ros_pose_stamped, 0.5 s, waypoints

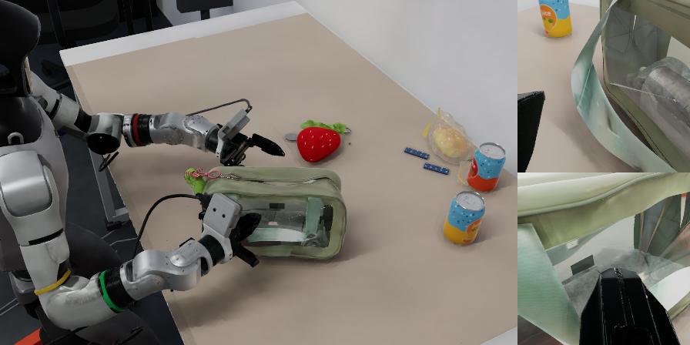R 340 -214 116, 90 43 -10, 43 -90 0, 0. L 420 -91 111, 61 -79 -11, -79 -61 -1, 82. Camera 78 -844 826, 29 69 -66, 92 -39 0
right_pose: {position: {x: 0.3401, y: -0.2138, z: 0.1159}, orientation: {x: -0.723, y: -0.165, z: -0.655, w: 0.147}}
right_gripper: {position: 0.0000}
left_pose: {position: {x: 0.4200, y: -0.0911, z: 0.1112}, orientation: {x: 0.668, y: -0.332, z: 0.599, w: 0.291}}
left_gripper: {position: 0.0815}

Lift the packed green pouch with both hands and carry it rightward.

right_pose: {position: {x: 0.3301, y: -0.2289, z: 0.1154}, orientation: {x: -0.725, y: -0.173, z: -0.647, w: 0.158}}
left_pose: {position: {x: 0.4235, y: -0.0753, z: 0.1113}, orientation: {x: 0.659, y: -0.353, z: 0.585, w: 0.315}}
left_gripper: {position: 0.0832}
